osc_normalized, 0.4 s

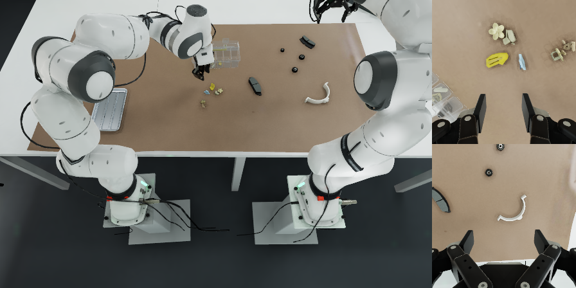R 520 -410 337, -6 -6 -100, -3 -100 6, 87. L 481 77 98, 8 -1 -100, -85 52 -7, 46. Camera -302 3 987, 43 2 -90, 1 -100 -2

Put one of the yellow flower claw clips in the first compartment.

[0.000, 0.000, 0.000, 0.000, 0.000, 0.000, -1.00, -0.260, 0.003, -0.023, 0.029, 0.052, -0.285, -0.05]
